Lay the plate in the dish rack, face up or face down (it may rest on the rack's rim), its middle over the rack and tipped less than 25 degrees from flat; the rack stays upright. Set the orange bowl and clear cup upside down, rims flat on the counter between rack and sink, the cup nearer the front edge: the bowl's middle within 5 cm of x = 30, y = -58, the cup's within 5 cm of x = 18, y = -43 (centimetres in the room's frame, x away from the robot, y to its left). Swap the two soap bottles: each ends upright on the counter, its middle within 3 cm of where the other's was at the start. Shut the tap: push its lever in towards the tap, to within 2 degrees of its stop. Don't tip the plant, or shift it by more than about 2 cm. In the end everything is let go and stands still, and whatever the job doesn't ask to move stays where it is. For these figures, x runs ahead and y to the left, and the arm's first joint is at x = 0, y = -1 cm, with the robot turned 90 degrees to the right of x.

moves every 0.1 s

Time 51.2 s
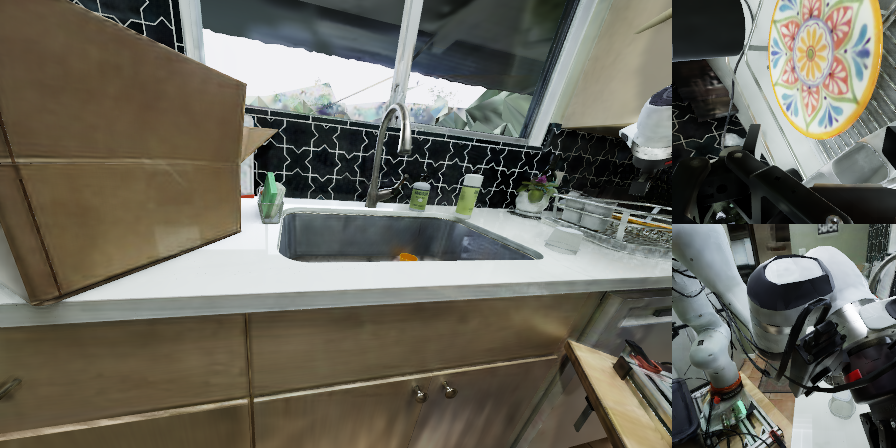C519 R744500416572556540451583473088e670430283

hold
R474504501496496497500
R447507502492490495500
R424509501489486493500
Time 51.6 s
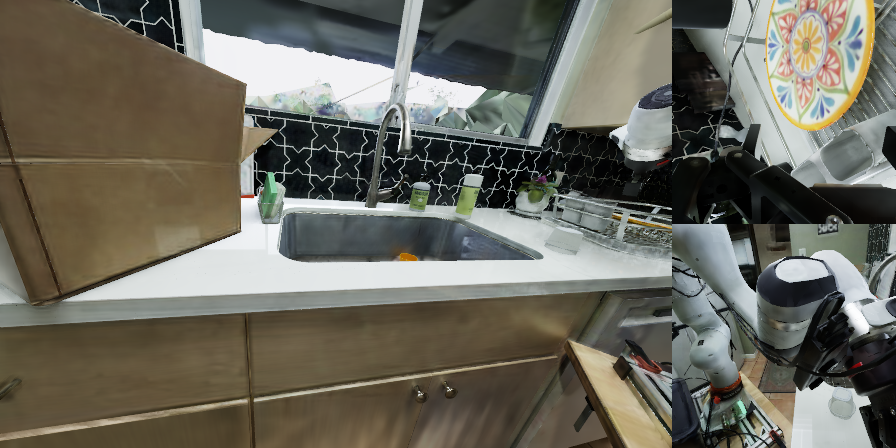C519 R737501417573555541455583468088e670430282

R412510499488484493500
R412509495487483492500
R414509493486482492500
R416509492485481491500
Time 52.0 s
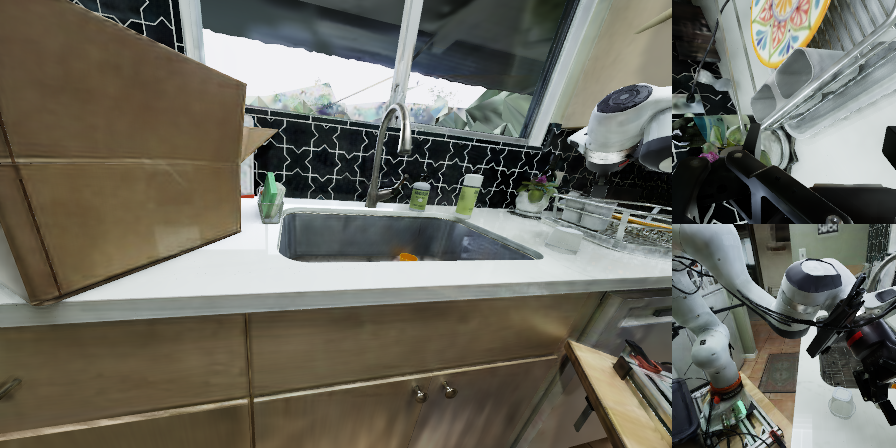C519 R709505419570554547468582453088e669429278

R417509493485481490500
R417509493485482490500
R417510494485482490500
R417513495485483490500
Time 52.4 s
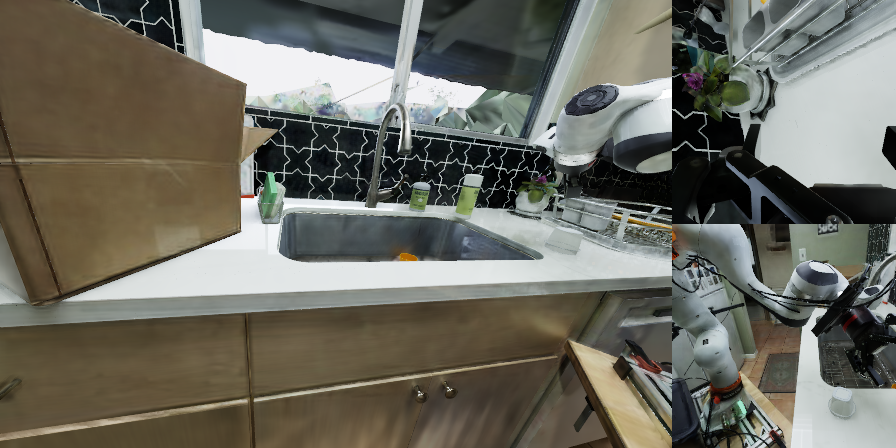C519 R683507418567551554487579440088e668429277

R418516496484483490500
R420522502483482489500
R422528508482481488500
R426536516481479486500
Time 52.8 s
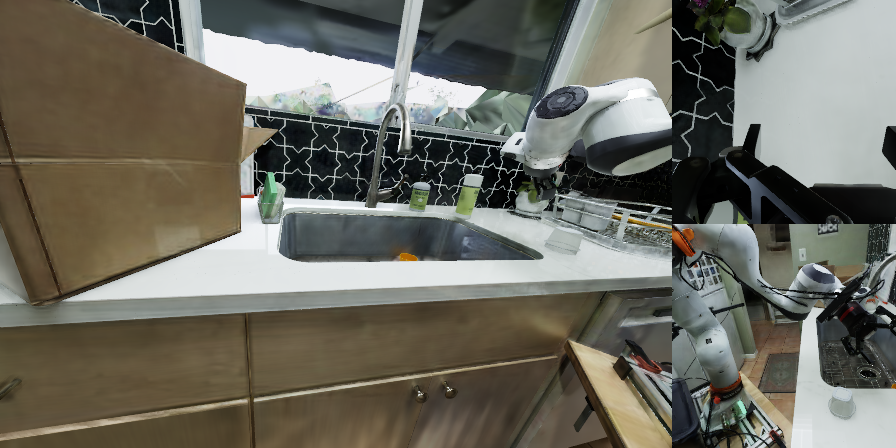C519 R657511418562550560509572431088e663429281

R428540524481477485500
R428544532481475484500
R427547537481474484500
R426548541482473483500
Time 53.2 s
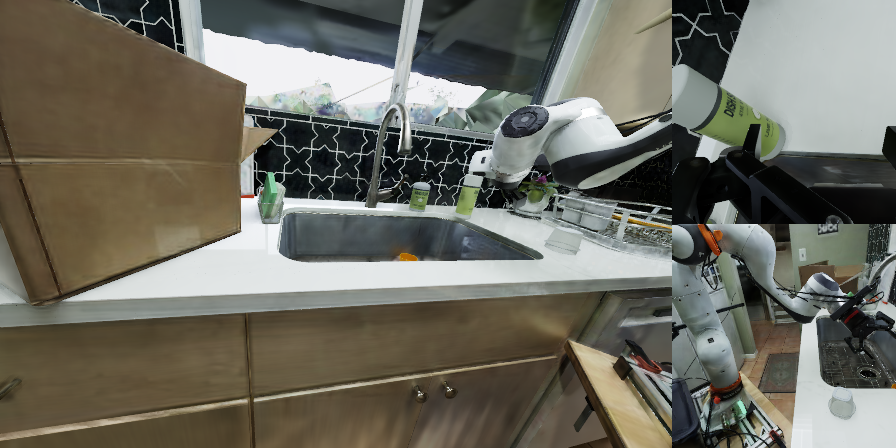C519 R636522423554551567537557426088e652430290

R425549543483473482500
R425549544484472481500
R424549544485471480500
R426550544486471480500
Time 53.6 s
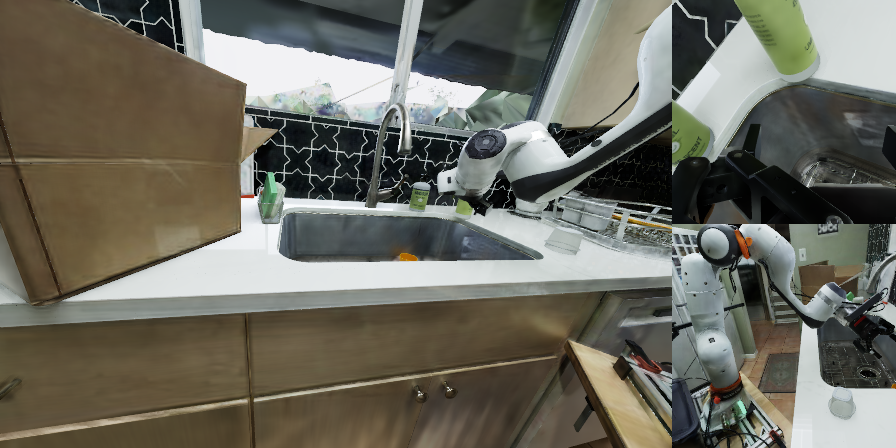C519 R614535432545552573565537433088e638435302

R428551544487471480500
R437556542488473481500
R445561540490474482500
R458568537491476485500
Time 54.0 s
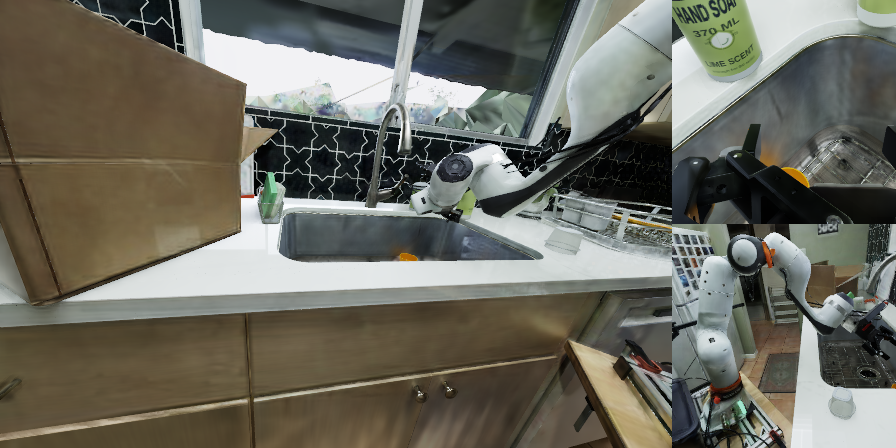C519 R596549440535552578585518450088e625445312

R467574534492478486500
R477577531492481488500
R483578529493483490500
R488575525495486492500
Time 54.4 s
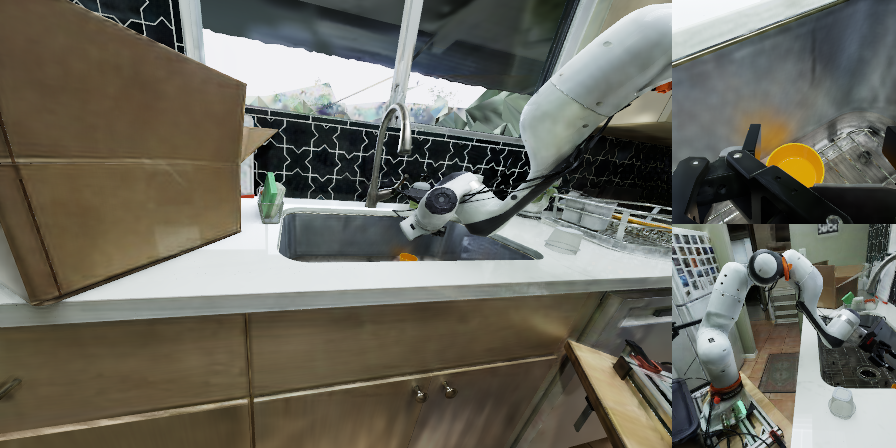C519 R590568446528552581594504465088e616456321

R490571522497488494500
R493566518500492497500
R495562514501495499500
R496545511
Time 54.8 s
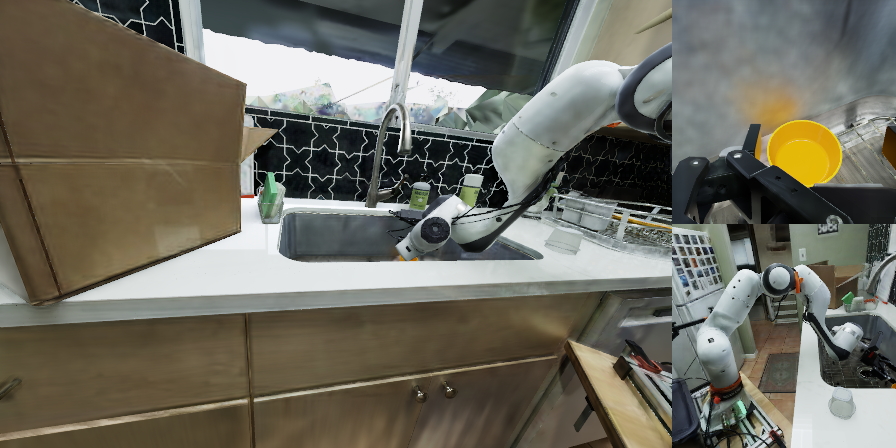C519 R588585448524550583596499473088e611467327

R498529509
R498515509
R499507507
R501505506
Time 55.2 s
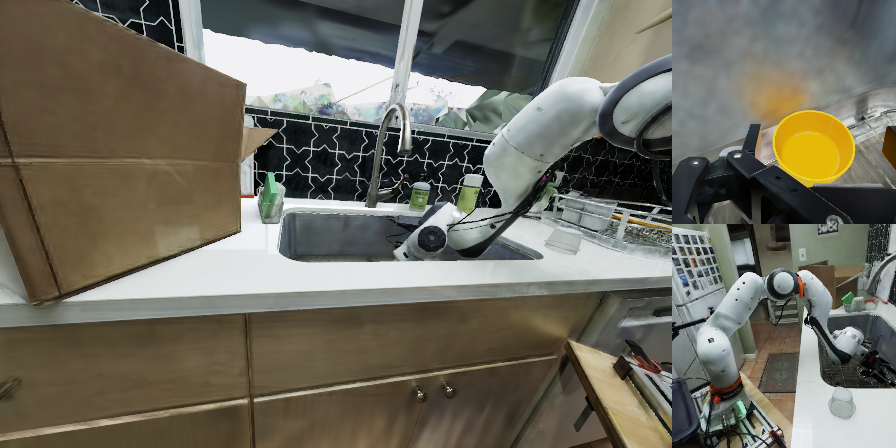C519 R587589450523549584596499473088e609472329

R502507504
R503508503
R503508503
R502506502
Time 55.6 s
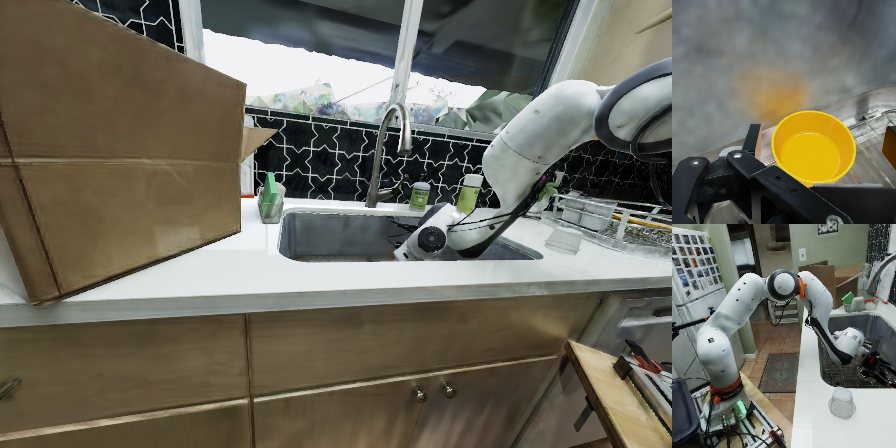C519 R587590450524549584596499473088e609473330

R500503501
R499501501
hold
hold
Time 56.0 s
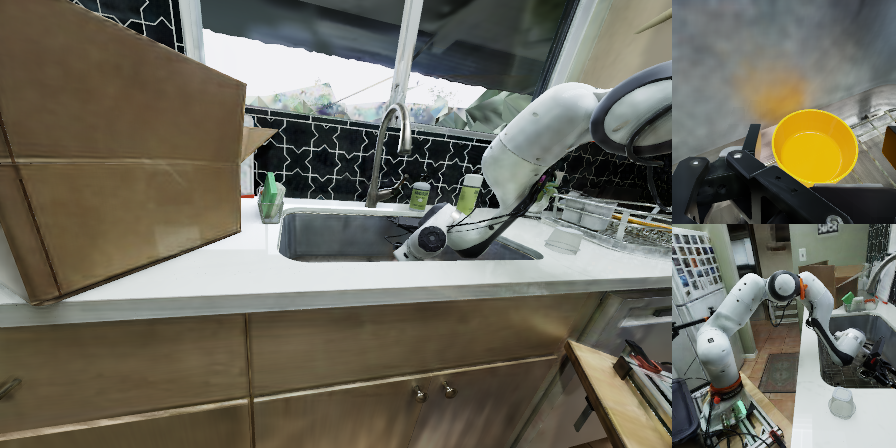C519 R587591451523550583596500474088e609473330

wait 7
R502506502502500499500
R503513506504500499500
R504519510505500498500
R505522514507501498500
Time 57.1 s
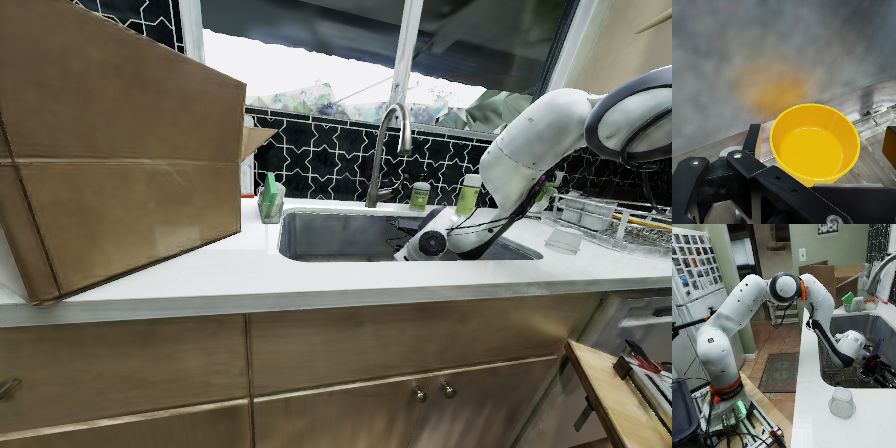C519 R588594451523549584597500474088e608476331

R504521516507501498500
R503520516506501499500
R502517516505501499500
R502515516504501500500
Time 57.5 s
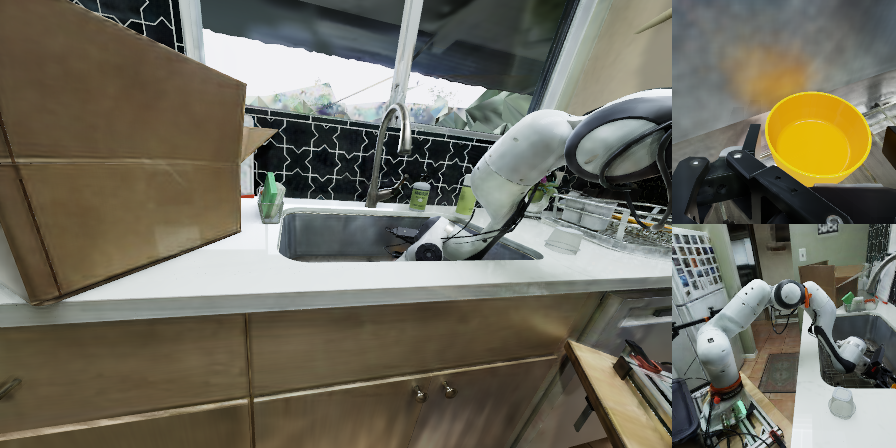C519 R589601454523546585597499474088e607482333

R502508513504501500500
R501504510503501500500
R500500508
R500497506
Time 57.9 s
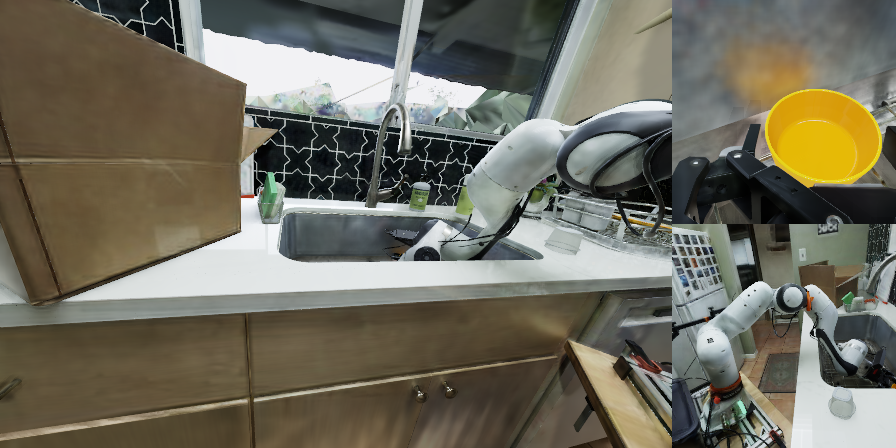C519 R589603456523546586597500474088e606485335

R500497505
R501498504
R501498503
R501500502
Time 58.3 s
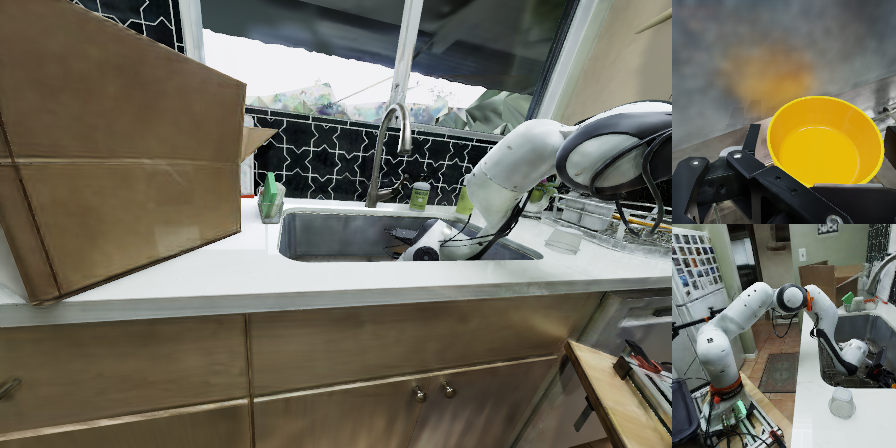C519 R589602457524545586596500473088e606486335

hold
hold
hold
hold
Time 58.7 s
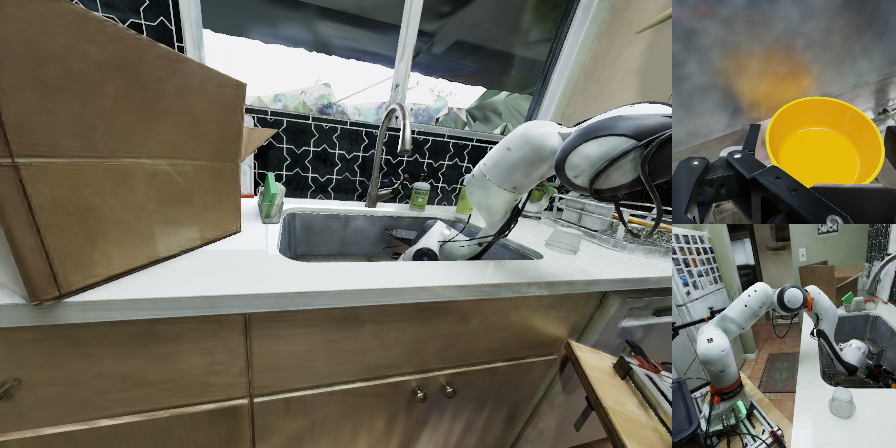C519 R589603457524544587596500473088e606486335

hold
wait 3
R501499500500500500460
R500499499500500500460
R500499499500500500460
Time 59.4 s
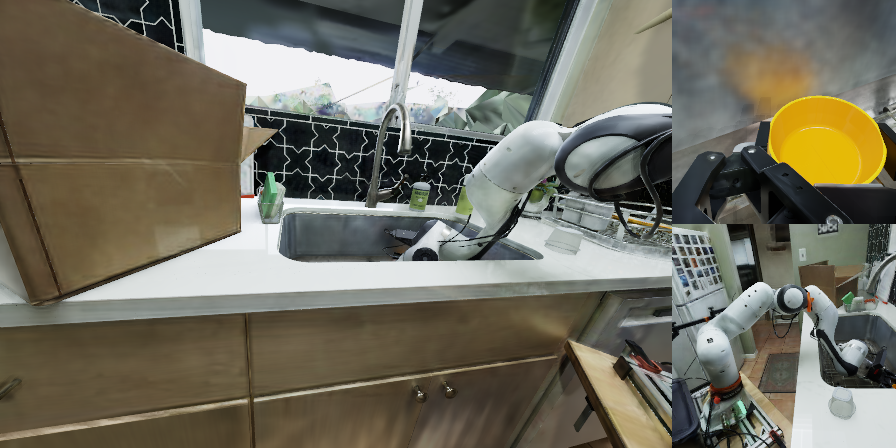C519 R589603457524544586596500473075e606486335

R500499499500500500460
R500499499500500500460
R500499499500500500460
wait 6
R500487498
R500475497
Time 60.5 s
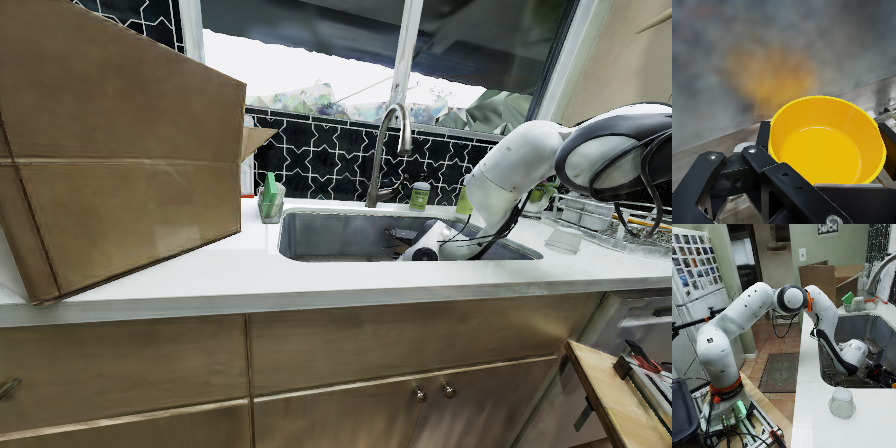C519 R589602457524544587596500473075e607485335

R500463496
R501455493
R502452490
R502453488498499497490
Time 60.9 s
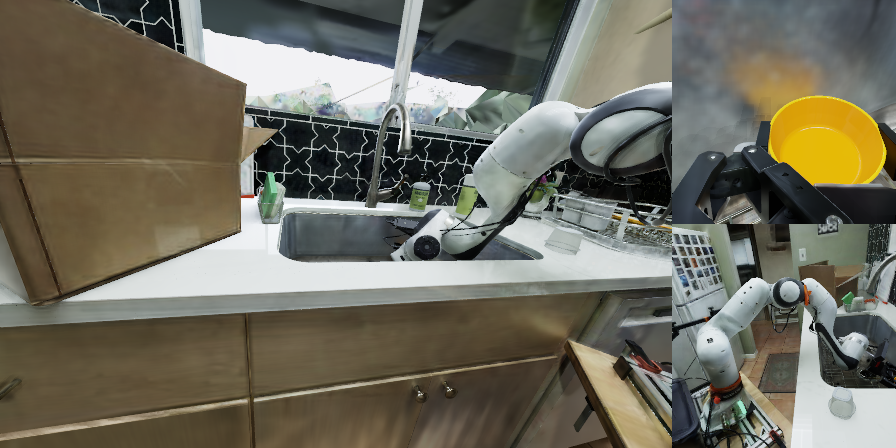C519 R588591458523543587596503473075e608479333

R503466488498499497490
R505480489497499497490
R506492490497500497490
R506498492497500497490
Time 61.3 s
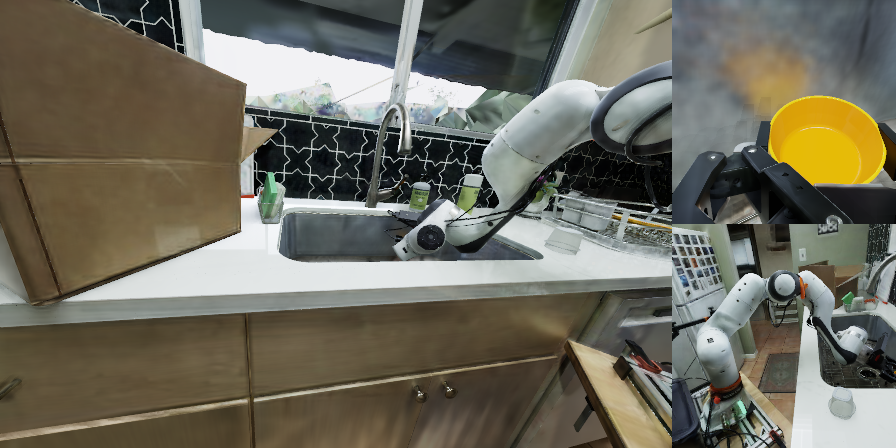C519 R588584457523543587596503473075e610473331

R504500493497500497490
R503499494498499497490
R502498495
R502497497
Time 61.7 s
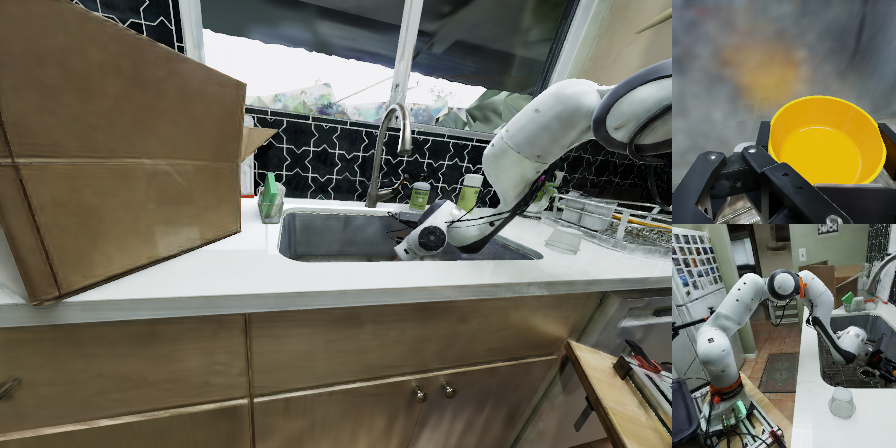C519 R589584455524543587597500474075e609472330

R501498498
hold
hold
hold
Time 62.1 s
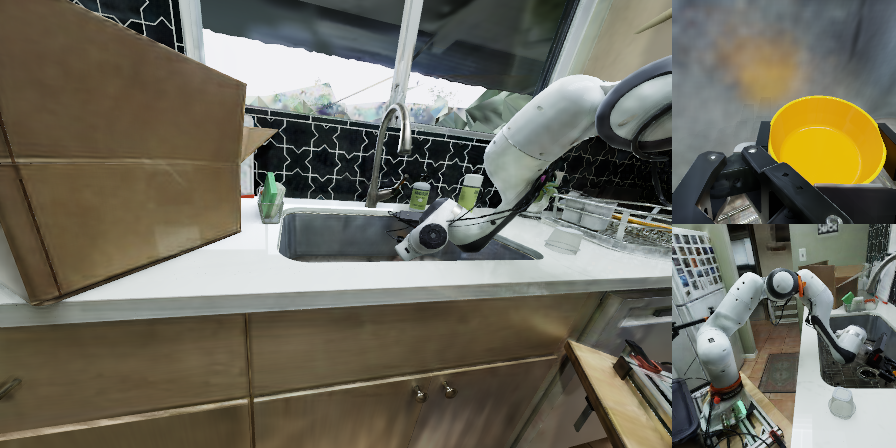C519 R589584455524544587597500474075e609471329

R500502500
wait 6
R505482490502510509490
R511464479504520517490
R517445469508528524490
